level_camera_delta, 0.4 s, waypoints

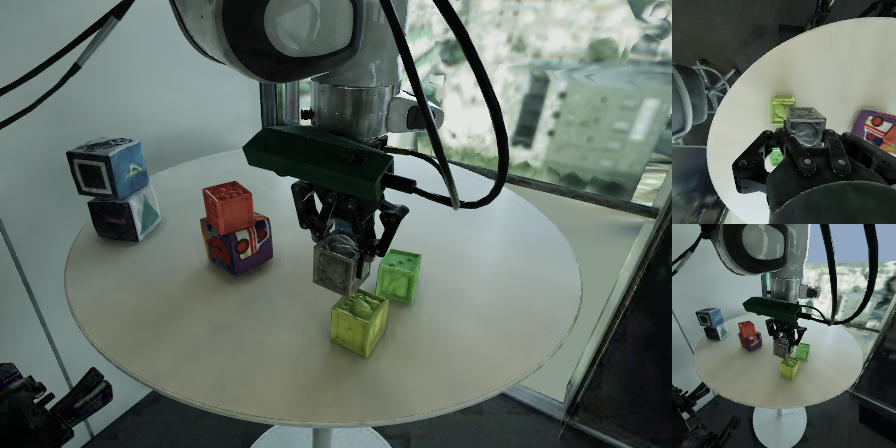R 19 285 411, -1 100 1, -86 -2 51, 50. Camera 386, 2 49 87, 100 -4 0

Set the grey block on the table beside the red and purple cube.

R459536586498501499460
